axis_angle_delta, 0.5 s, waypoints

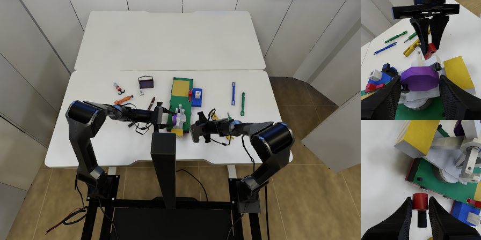R 277 -96 74, 40 43 -81, 78 30 55, 20. L 291 20 118, 17 -89 -43, -86 8 -50, 48. Camera -198 -17 968, 50 0 -87, 3 -100 2

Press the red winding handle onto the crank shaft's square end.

right position: 0.9 1.6 3.9; rotation: 0.85 0.39 -0.35 27.1; gripper: 0.8
left position: 0.0 0.0 0.0; rotation: 0.48 0.36 -0.80 0.4; gripper: 3.7
